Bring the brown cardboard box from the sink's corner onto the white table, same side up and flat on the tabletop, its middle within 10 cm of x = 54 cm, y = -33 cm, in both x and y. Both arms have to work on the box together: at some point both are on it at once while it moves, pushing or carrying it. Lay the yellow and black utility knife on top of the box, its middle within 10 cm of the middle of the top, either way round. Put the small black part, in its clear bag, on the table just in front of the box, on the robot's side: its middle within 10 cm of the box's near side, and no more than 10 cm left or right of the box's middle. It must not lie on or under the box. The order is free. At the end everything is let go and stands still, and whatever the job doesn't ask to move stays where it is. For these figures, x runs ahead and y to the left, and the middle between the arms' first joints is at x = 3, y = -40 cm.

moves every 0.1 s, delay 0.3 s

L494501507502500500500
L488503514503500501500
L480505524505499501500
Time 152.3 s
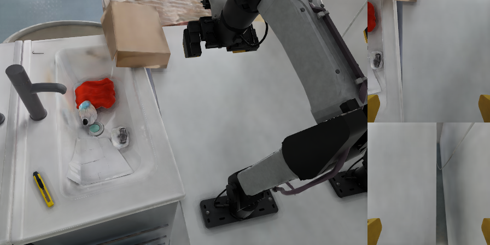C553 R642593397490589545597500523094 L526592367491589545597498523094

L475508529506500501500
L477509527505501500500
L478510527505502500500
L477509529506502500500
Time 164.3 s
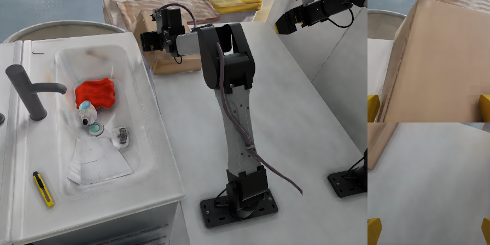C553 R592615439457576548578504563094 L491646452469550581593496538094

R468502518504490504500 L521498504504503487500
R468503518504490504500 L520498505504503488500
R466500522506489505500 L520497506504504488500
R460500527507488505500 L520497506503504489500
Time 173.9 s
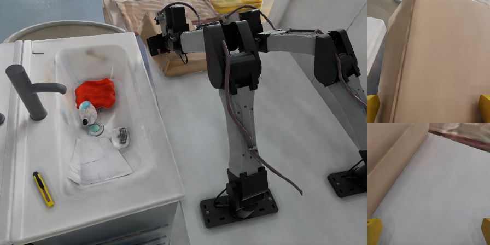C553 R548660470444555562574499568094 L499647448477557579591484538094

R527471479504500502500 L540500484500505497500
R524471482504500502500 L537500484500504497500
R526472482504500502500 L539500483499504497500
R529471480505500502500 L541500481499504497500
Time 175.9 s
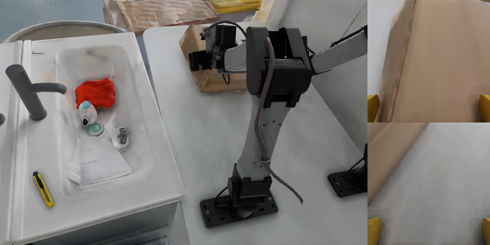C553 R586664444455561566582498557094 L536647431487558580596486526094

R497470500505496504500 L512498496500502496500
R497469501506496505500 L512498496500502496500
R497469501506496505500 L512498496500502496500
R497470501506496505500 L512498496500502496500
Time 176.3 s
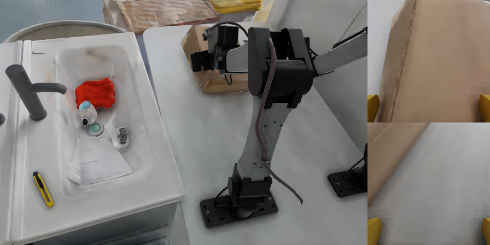C553 R587664443456561566582498557094 L537647430487558581596486525094

R496471502506496505500 L511498496500502496500
R494474502505497505500 L509498495500502497500
R493479502504497504500 L508499495
R493482501503498504500 L508500495
R493483501503498504500 L508501495
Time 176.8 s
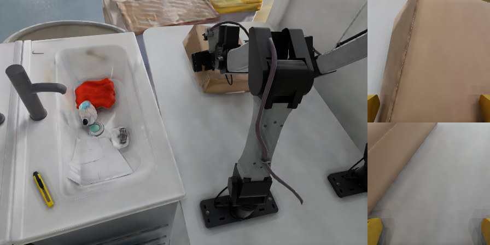C553 R588661443455559567581497558094 L538647431488558581596484525094

R493483501502498504500 L508501495
R494483501502498504500 L508501495
R493483501503498504500 L508501495
R493484502503498504500 L508501495
R493484502503498504500 L508501495
R493484502503498504500 L508500495
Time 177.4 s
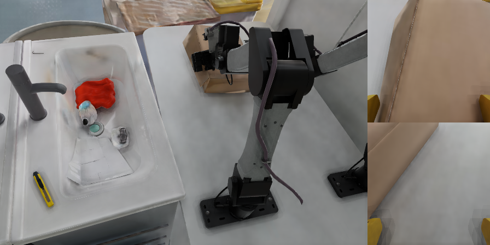C553 R588660443455559567581497558094 L538646431488558581595484525094

R493484502503498504500 L508500495
R493484502503498504500 L508500495
R493484502503498504500 L508500495
R496489502503498505500 L506501495
R498494503503498505500 L504500494
R502495503502498504500 L500500494
R505498504501499503500 L496501493
R512497505 L490499491
R519496506 L482497490
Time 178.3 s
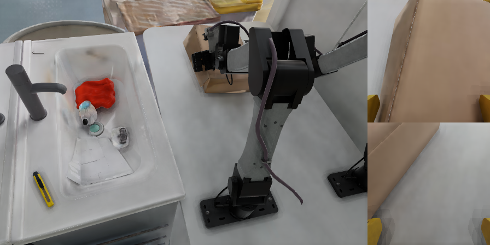C553 R588660443453557567581497559094 L538646431489557581595483525094

R525492507 L477493489
R530487509 L470490489
R530477509500504499500 L470477490500496502500
R528471510501506498500 L469464492501493503500
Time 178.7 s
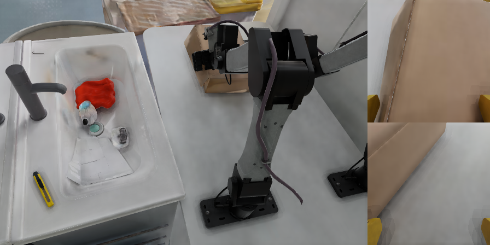C553 R588658443448555565578500563094 L539646430494558582596481520094

R527459508501505496500 L463444493502491505483
R529450508502505495500 L456423496505489507483
R529461513504506495500 L455427502509489509492
R529477519505508495500 L454443506511488510500
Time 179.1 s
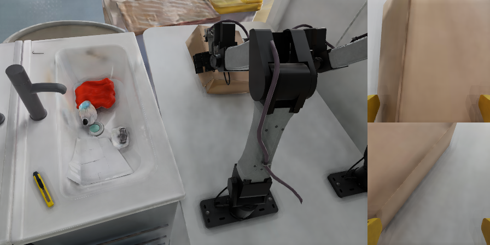C553 R589651440443556561575504566094 L542646425504564576596477515090

R531488510501506493500 L445468492505487510500
R534487500497504492500 L436482477499486509500
R535473499500502492500 L429480471498486510500
R533461500503500493500 L430480467499487510500
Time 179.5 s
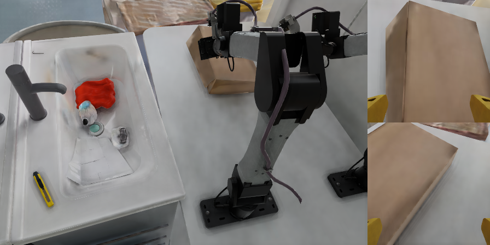C553 R590637439440554559572504570094 L542632425506563578596476512078

R532462497503498493500 L433487464498489510500
R532468495502497493500 L435494461496489510500
R531472495502497492500 L436498460495489511500
R530474496502497492500 L437498459494490511500
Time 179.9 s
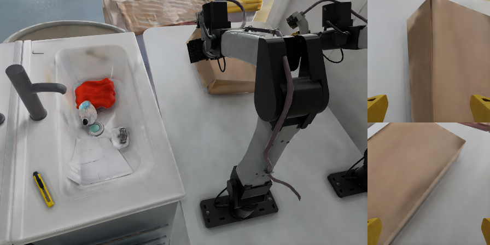C553 R593630432438560551567506574094 L531630418504567575596476516078

R529475497502498492500 L438497459494490511500
R528480502503500493500 L437497458494491511500
R526486506504501493500 L438498457494491512500
R526492507503502493500 L439498457494492512500
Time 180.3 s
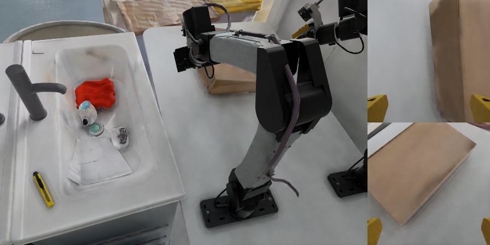C553 R596619424434563541559508581094 L521632407503572569595477520078

R525498510502504493500 L441498456494492512500
R524501513502506493500 L441499455493492512500
R523503515502507493500 L441499455492492512500
R524505515501508494500 L441498454492493513500
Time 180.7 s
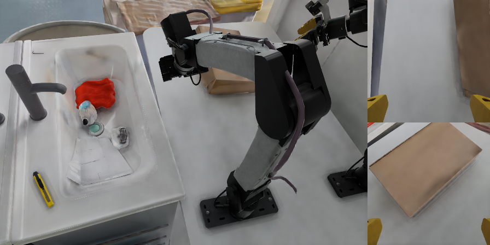C553 R597613420432563537553507585094 L511634397502577564595479522078

R524505515501508494500 L440497455492493513500
R524506515501508494500 L439496457492494513500
R520506513501507494500 L439496457492494513500
R513507509500506494500 L438499456491494513500
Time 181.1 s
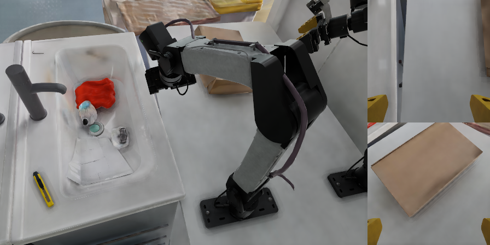C553 R598612420432563537552506585094 L502637385502581558595480525078

R508507506499504496500 L440503454489494512500
R505506504499503497500 L440504453488495512500
R503505503 L440504451488495512500
R501505502 L441504450488495512500
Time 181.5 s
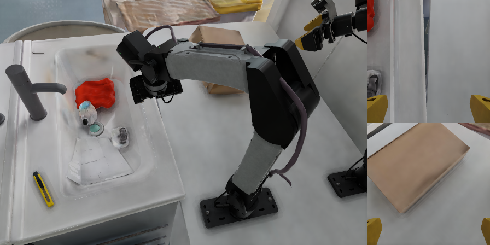C553 R602612423436565541556503583094 L493638375500584554595483527078

R500504501 L443511450487495511500
R499504500 L444516451486495511500
R499502500 L446521450485495510500
L453524456486494510500
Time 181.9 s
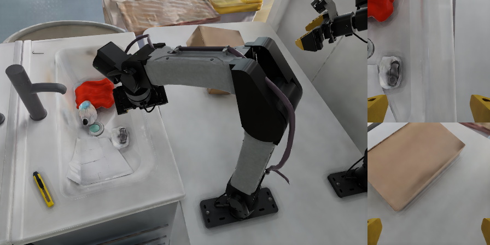C553 R603613424438566543558501582094 L483640366499587549595486528078

L460524462488494510500
L465523468489494510500
L471524467488494507500
L475525465488493505500
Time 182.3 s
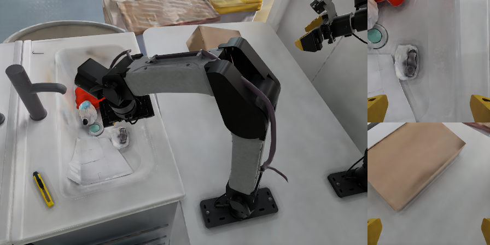C553 R603614424439567542558502581094 L474647360497589545595489528078

L477522464488493505500
L477519465489492506500
L478518467489492506500
L479519467489492505500
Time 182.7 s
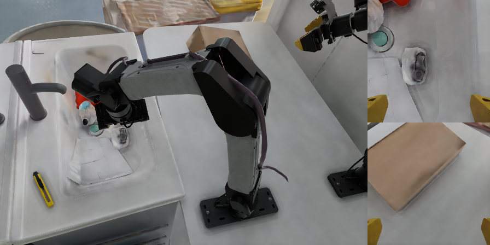C553 R603614424439567542558502581094 L471651360496589545596491526078

L480520467489492505500
L479520468489492505500
L480517468489492505500
L480514468489492505500
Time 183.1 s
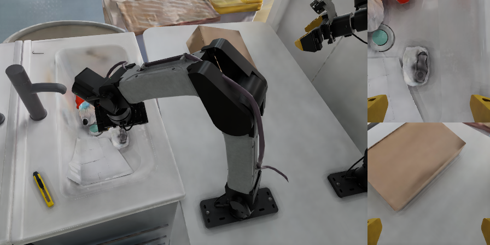C553 R603614424439567542558502581094 L471654360495589545596492526078

L481511467489492505500
L480510468489492505500
L480510468489492505500
L483510471490493504500
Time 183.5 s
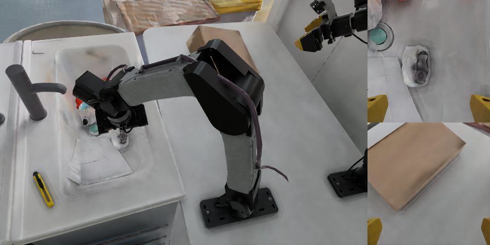C553 R603614424439567542558502581094 L470656360495590544596492527078

L488507478492495504500
L492505486494498503500
L495502492495499502500
L497501496497500502500
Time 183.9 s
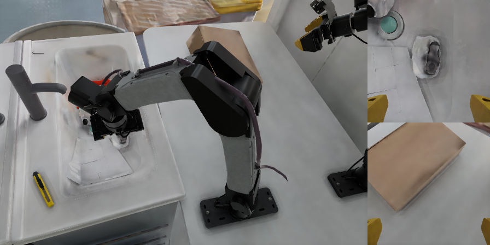C553 R603614424439567542558502581094 L467658355491591540595495532078

L498499498
hold
L499498501
L500498501
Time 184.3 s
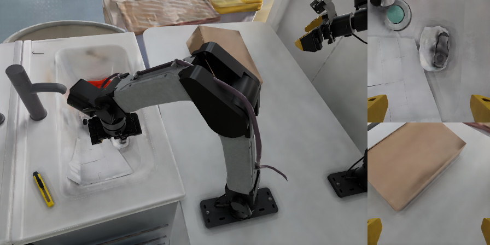C553 R603614424438567542558502581094 L466659352489593535594499533078

L500498501
L500498501
L500498501
L500498501
hold
L500498501
L499507506501502498500
L499515511502504497500
L498527518502507495500
L496534525503510495500
L495529526503510496500
L497526527504509497500
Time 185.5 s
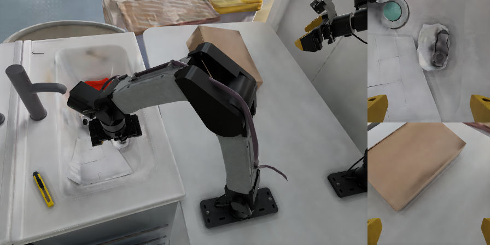C553 R603614424438567542558502581094 L466663352492593535595497532078

L497522526504508499500
L497520524503506500500
L499518521502505500500
L499514519502503500500
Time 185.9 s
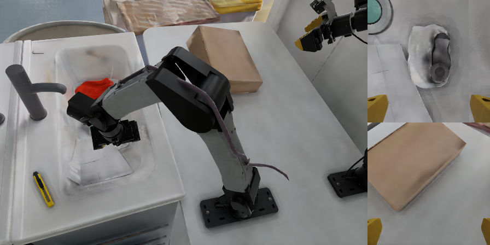C553 R603614424438567542558502581094 L465674356500593536596491525078

L499511517502502500500
L498509516
L498507514
L498506514
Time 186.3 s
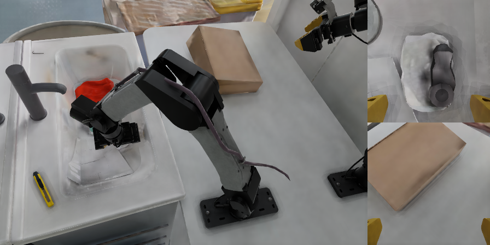C553 R603614424438567542558502581094 L465681360501593536597490522078

L499507514
L499508515
L500508514
L500505513
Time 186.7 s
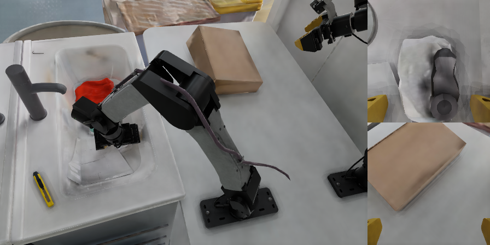C553 R603614424438567542558502581094 L465683361501593536597490521078

L501503512
L502503511502500499495
L502503511502500499495
L503503510501500499490
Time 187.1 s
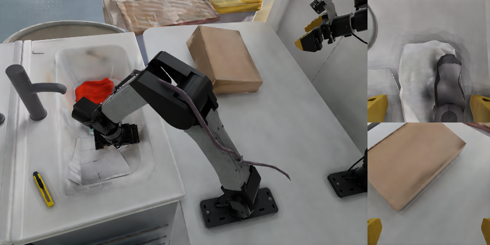C553 R603614424438567542558502581094 L464685362501593537597491521078

L502502508501500499490
L501501505501500499490
L500501502500500499490
L500501501500500500490
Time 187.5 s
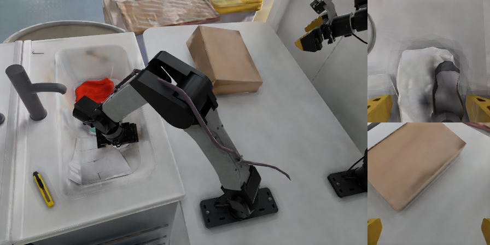C553 R603614424438567542558502581094 L464685364501593538597491520067

L500500500500500500490
L500499500500500500490
L500499500500500500490
L500500500500501500490
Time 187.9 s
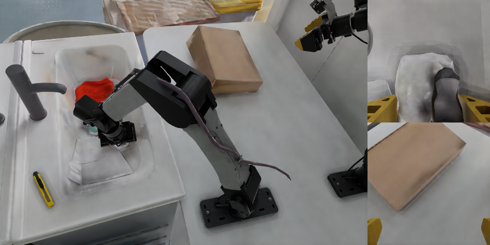C553 R603614424438567542558502581094 L465685365502592538597490520053

L500500500500501500495
L500499500500500500495
L500499500500500500495
L500500500500500500505
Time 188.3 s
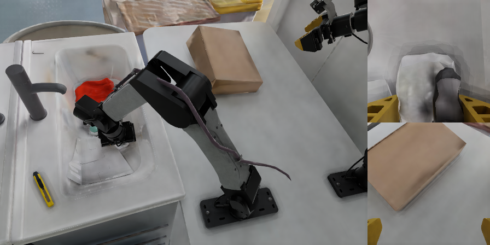C553 R603614424438567542558502581094 L465685365502592538597490521050

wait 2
L500490500
L500481500
L498460500
L496441502501500503500
L490422505503500506500
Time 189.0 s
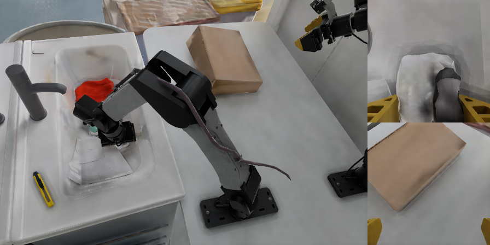C553 R603614424438567542558502581094 L465685365503593538597489521050

L484410508505500509500
L488410508505500509500
L496415507504500508500
L512435508504500507500
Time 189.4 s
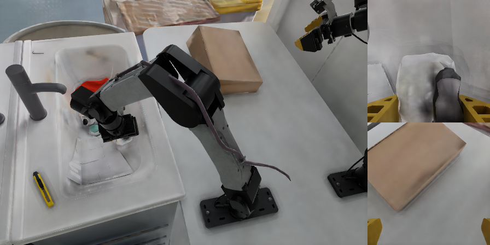C553 R603614424438567542558502581094 L468673363508593535596483521050

L524452511503500507500
L533465509502499505500
L542480505
L543490502499497501500
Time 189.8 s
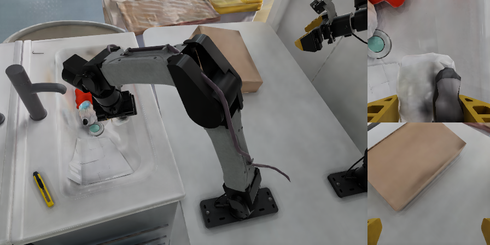C553 R603614424438567542558502581094 L468651366504593537597488519050

L543493502499497501500
L528493499499496502500
L527493499500496503500
L530493500500496503500
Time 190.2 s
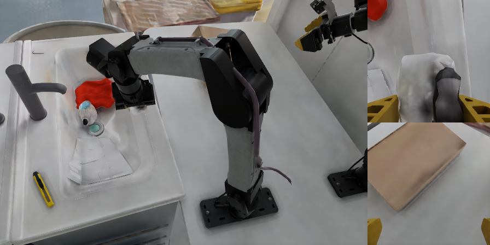C553 R603614424438567542558502581094 L482646371505592538598488517050

L540494501499496502500
L527493500500496503500
L526494500500495503500
L530496500500495503500
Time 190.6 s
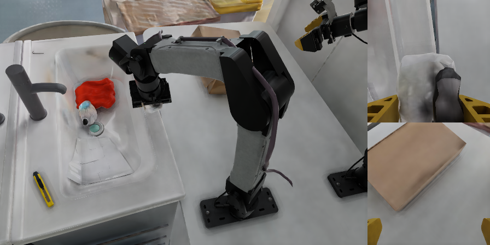C553 R603614424438567542558502581094 L493645373505592538598488517050

L539496501500496502500
L526495499500496502500
L525495499500495503500
L528497499500494503500
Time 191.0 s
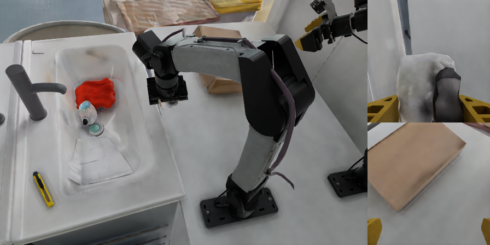C553 R603614424438567542558502581094 L504645376505592538598488516050

L538498501500495503500
L524496499500495503500
L523497498500494503500
L526498499500494503500
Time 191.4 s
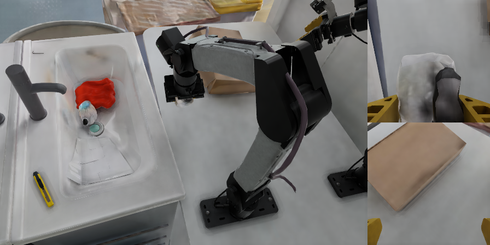C553 R603614424438567542558502581094 L516644379505592538598488516050

L536498501500495503500
L522497499501494503500
L521497499501493503500
L524498500501493503500
